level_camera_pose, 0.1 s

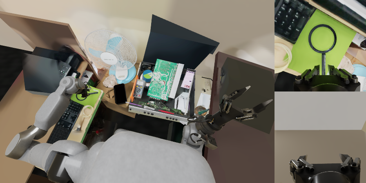R 382 408 151, 42 -84 35, 88 28 -38, 88. L -360 974 373, 2 97 22, -16 -22 96, 22. Camera 1028, 0 93 37, 100 0 0
R595602288542416535588528462088 L410744343502597522484478596022

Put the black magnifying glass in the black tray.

L409745343502597523484478596021
